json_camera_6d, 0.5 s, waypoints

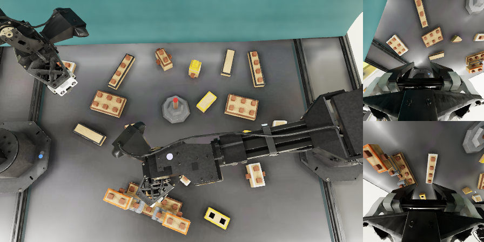R -29 136 592, 2 31 95, 62 -75 23, 50. L -301 -101 588, -2 28 96, 72 67 -19, 50. Camera 704, 1 -29 -96
{"right": {"position": [-0.029, 0.136, 0.592], "rotation": [-0.781, -0.588, 0.208, 0.624, -0.748, 0.227], "gripper": 0.050}, "left": {"position": [-0.301, -0.101, 0.588], "rotation": [0.692, -0.689, 0.215, 0.722, 0.667, -0.186], "gripper": 0.050}}

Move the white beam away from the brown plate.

{"right": {"position": [-0.032, 0.117, 0.650], "rotation": [-0.736, -0.644, 0.209, 0.677, -0.703, 0.218], "gripper": 0.050}, "left": {"position": [-0.318, -0.116, 0.610], "rotation": [0.627, -0.748, 0.218, 0.779, 0.605, -0.166], "gripper": 0.050}}
